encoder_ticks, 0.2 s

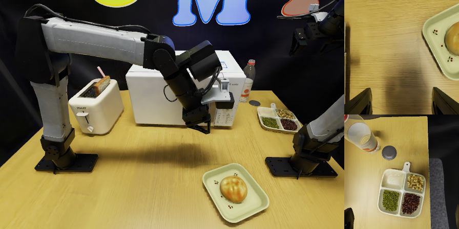R joints -13 76 98 -84 -5 -12, 270 -448 309, 47 -2 -88, 0 -100 2, 98. L joints -86 109 98 -49 -3 9, 39 -76 171, 8 -49 -87, -99 5 -12, 58. Camera -326 6 483, 79 4 -61, 4 -100 -2
1896,2915,3164,1087,1989,1909,98,1069,3286,3159,1490,2018,2149,58

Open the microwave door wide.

1896,2915,3164,1087,1989,1909,98,1068,3268,3153,1546,1861,1922,52
